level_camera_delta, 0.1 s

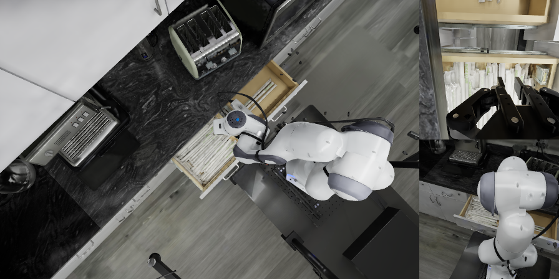R 108 1248 156, 3 100 -1, 73 -2 -68, 23. Camera 1239, 0 100 9, 100 0 0

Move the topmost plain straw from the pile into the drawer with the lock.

R472501469499501501500
